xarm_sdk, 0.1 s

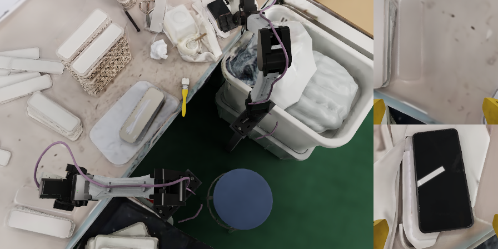R 358 -476 88, 58 -22 -78, -37 -93 0, 94. L 279 472 199, 44 28 -85, 53 -85 0, 89. Camera -66 243 1260, 19 -19 -96, -72 -70 0
right.set_servo_cartesian([358.3, -475.8, 87.7, -179.8, -38.3, -21.6])
right.set_gripper_position(850)
left.set_servo_cartesian([278.6, 472.4, 198.8, 179.9, -31.5, 32.1])
left.set_gripper_position(805)

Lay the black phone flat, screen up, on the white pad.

right.set_servo_cartesian([365.2, -479.8, 69.0, -180.0, -40.8, -21.4])
left.set_servo_cartesian([268.1, 465.8, 202.7, 179.9, -30.7, 35.2])
left.set_gripper_position(806)
